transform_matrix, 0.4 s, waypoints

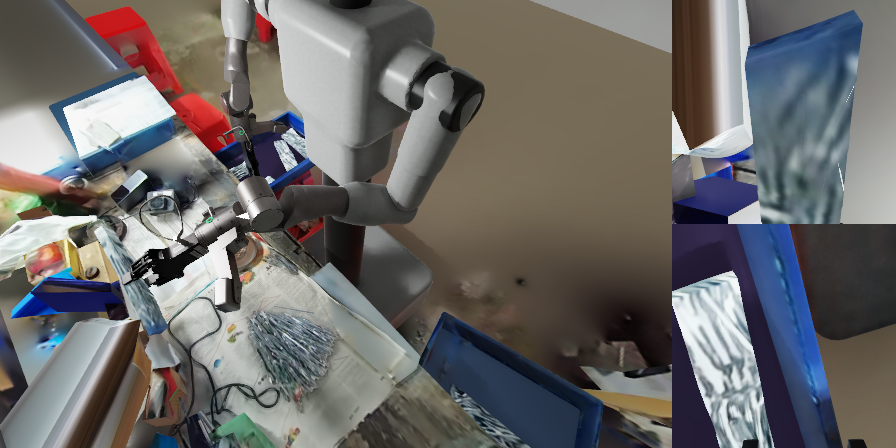R 86 -361 -31, 12 24 -96, 18 95 26, 48. L 524 27 296, 92 -24 -30, 31 0 95, 32. Camera 468 500 892, -40 -45 -80, -75 66 0
right matrix: -0.977 0.177 0.121 0.086 0.202 0.949 0.243 -0.361 -0.072 0.262 -0.962 -0.031; gripper: 0.048
left matrix: 0.227 0.310 0.923 0.524 0.971 -0.002 -0.238 0.027 -0.072 0.951 -0.302 0.296; gripper: 0.032

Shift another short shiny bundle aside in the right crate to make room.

right matrix: -0.852 0.494 0.173 0.097 0.486 0.625 0.610 -0.318 0.194 0.604 -0.773 0.029; gripper: 0.049
left matrix: 0.227 0.310 0.923 0.523 0.971 -0.004 -0.238 0.027 -0.070 0.951 -0.302 0.296; gripper: 0.000
